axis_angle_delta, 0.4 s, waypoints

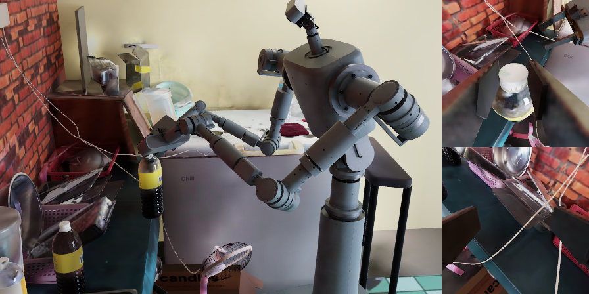R 619 -471 234, 82 28 -49, 46 -84 28, 88. L 649 -201 330, 27 -80 -54, -95 -32 0, 33. Base. Head -29 49. Camera 866 1394 930, -27 -90 -34, -96 29 0

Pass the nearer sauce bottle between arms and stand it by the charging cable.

right position: -1.2 15.7 0.6; rotation: 0.78 -0.31 0.55 19.7; gripper: 8.8
left position: -0.3 -0.4 0.5; rotation: -0.68 0.69 0.26 0.5; gripper: 1.8
base: 0.0 0.0 0.0
head: 0.1 0.1
